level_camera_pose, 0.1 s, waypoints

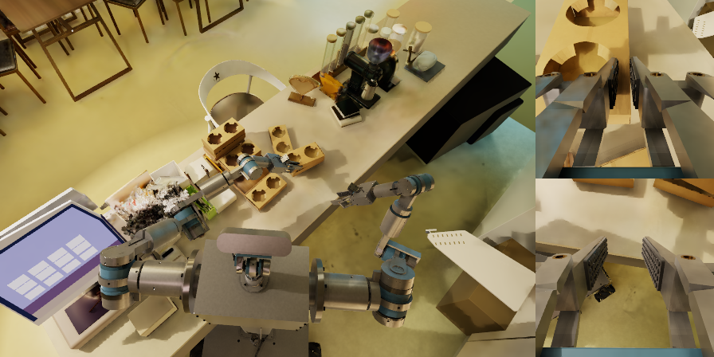R 304 1176 560, -40 87 30, 61 1 79, 38. L 168 1304 792, 69 64 32, 44 -3 -90, 12. Camera 1406, 1 87 48, 100 -2 0
R576794390460587530561501579038 L542826448569564532544497410012

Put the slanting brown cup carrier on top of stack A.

R576794390460587529560501580040 L544826452569562538548499413007
